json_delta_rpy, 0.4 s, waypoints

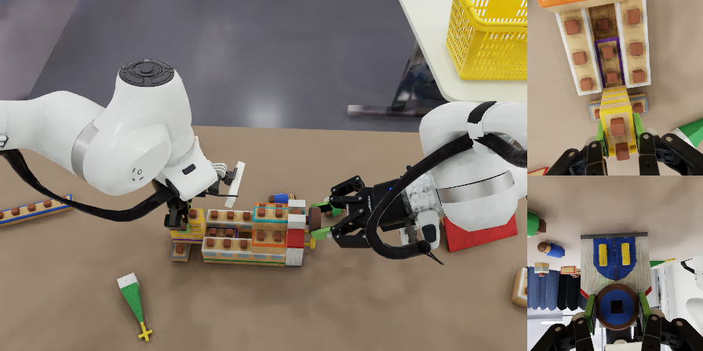R 452 -113 96, 0 87 -49, -100 0 0, 51. L 454 137 83, 0 0 -100, -100 0 0, 32. Camera 12 -32 778, 62 3 -78, 4 -100 0

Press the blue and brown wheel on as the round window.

{"right": {"position": {"x": 1.5, "y": 12.1, "z": 0.0}, "rotation": {"roll": -0.5, "pitch": -0.1, "yaw": -0.1}, "grip": 0.13}, "left": {"position": {"x": -0.9, "y": -0.1, "z": 0.0}, "rotation": {"roll": 0.1, "pitch": 0.3, "yaw": 0.0}, "grip": 0.00}}
